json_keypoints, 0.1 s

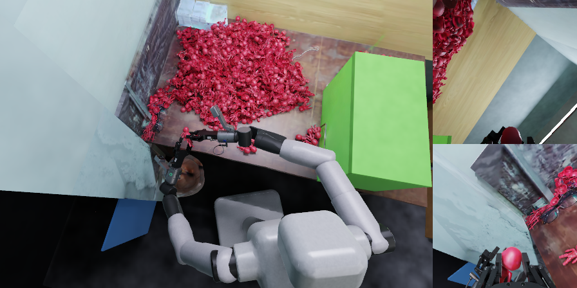R 503 294 195, 24 93 -27, 60 -36 -72, 29. L 483 323 173, 78 -48 39, -2 61 79, 52. Camera 168 219 1221, 26 -4 -97, -15 -99 0
{"right": {"points": [474.3, 181.9, 226.8, 488.1, 302.7, 212.1, 517.3, 285.3, 177.2]}, "left": {"points": [388.8, 381.0, 125.7, 482.2, 344.8, 200.9, 483.4, 301.1, 144.3]}}

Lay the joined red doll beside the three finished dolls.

{"right": {"points": [474.2, 182.0, 226.9, 491.3, 300.9, 208.3, 514.0, 287.2, 181.1]}, "left": {"points": [381.5, 390.6, 119.8, 475.2, 354.9, 195.1, 476.5, 310.7, 137.6]}}
